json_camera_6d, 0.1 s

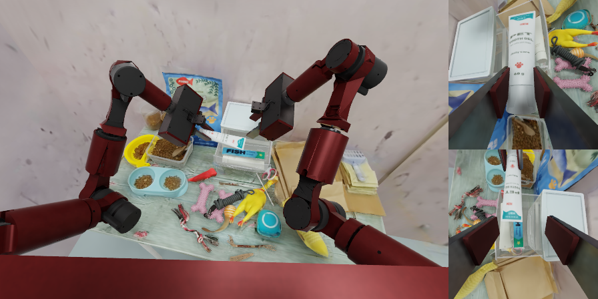R 86 -70 631, -46 36 81, 20 -85 49, 57. L -53 -50 680, 62 43 66, -25 90 -35, 25. Base. Head 0 52. Camera 725, -1 -62 -78
{"right": {"position": [0.086, -0.070, 0.631], "rotation": [-0.868, -0.381, -0.317, 0.196, -0.851, 0.487], "gripper": 0.057}, "left": {"position": [-0.053, -0.050, 0.680], "rotation": [0.743, -0.057, -0.667, -0.249, 0.901, -0.354], "gripper": 0.025}, "base": [0.000, 0.000, 0.000], "head": [0.000, 0.906]}

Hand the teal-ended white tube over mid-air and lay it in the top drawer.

{"right": {"position": [0.086, -0.070, 0.631], "rotation": [-0.869, -0.380, -0.317, 0.196, -0.852, 0.487], "gripper": 0.058}, "left": {"position": [-0.014, -0.054, 0.682], "rotation": [0.755, -0.079, -0.651, -0.208, 0.912, -0.352], "gripper": 0.014}, "base": [0.000, 0.000, 0.000], "head": [0.000, 0.905]}
